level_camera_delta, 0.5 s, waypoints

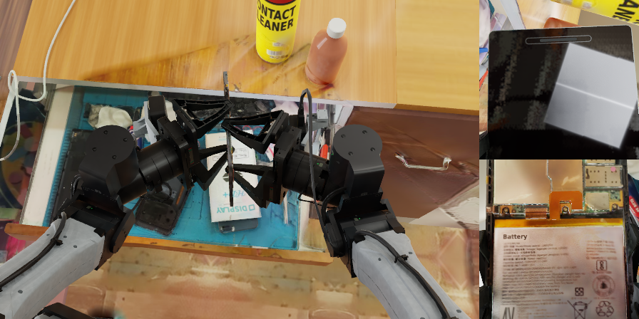R -8 633 233, -90 18 40, 2 93 -36, 95. L -23 646 266, 82 18 54, -1 -94 33, 95. Camera 823, 0 95 32, 100 0 0

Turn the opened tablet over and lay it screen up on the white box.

R500498501501499500503 L499501502497498498459
